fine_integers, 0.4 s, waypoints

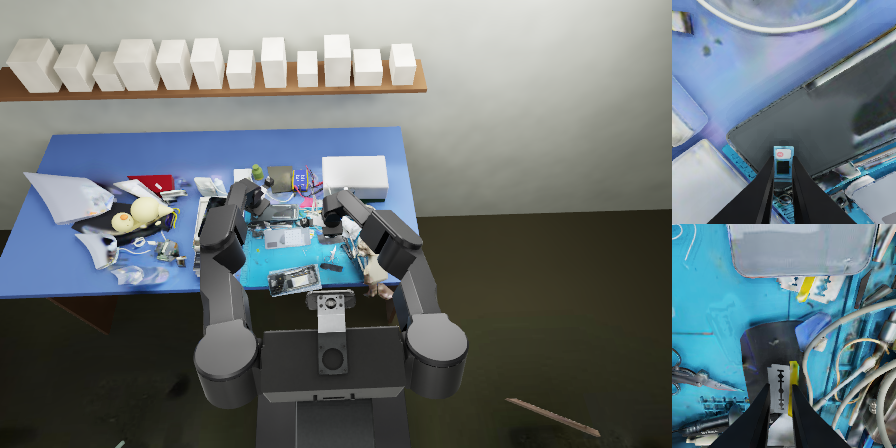R 538 -21 26, 1 0 -100, 100 5 1, 15. L 635 245 31, 12 0 -99, -59 -81 -7, 13. Camera -186 13 1287, 52 -3 -85, -5 -100 1
53799,-2066,2605,21642,22746,116,1530,63510,24526,3065,-29488,9621,-1855,1314

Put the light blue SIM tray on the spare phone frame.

53480,-1792,2317,21640,22826,73,1115,63833,24511,3427,-29505,9560,-2025,712
